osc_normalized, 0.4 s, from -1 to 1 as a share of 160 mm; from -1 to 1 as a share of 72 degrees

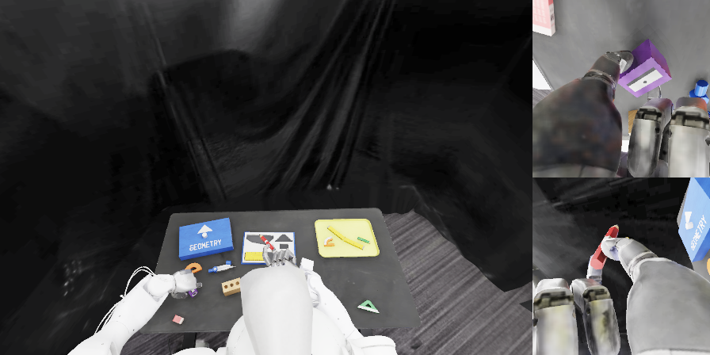R 421 10 290, 95 30 8, 23 -48 -85, 9, tips -40 -88 194, -40 -103 194, -22 -77 99, -3 -78 93, 16 -85 82. L 358 368 52, 15 9 -98, 63 -78 2, 31, tips -50 72 198, -50 113 197, -28 75 100, -8 77 94, 9 86 86. Camera -46 25 1231, 66 -2 -75, -7 -100 -3

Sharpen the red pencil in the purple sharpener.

[0.000, 0.000, 0.000, 0.000, 0.000, 0.000, 1.00, 0.000, 0.000, 0.000, 0.000, 0.000, 0.000, 0.000, 0.000, 0.000, 0.000, 0.000, 0.000, 0.000, 0.000, 0.000, -0.006, 0.003, -0.077, 0.004, 0.004, 0.000, 1.00, 0.000, 0.000, 0.000, 0.000, 0.000, 0.000, 0.000, 0.000, 0.000, 0.000, 0.000, 0.000, 0.000, 0.000, 0.000]
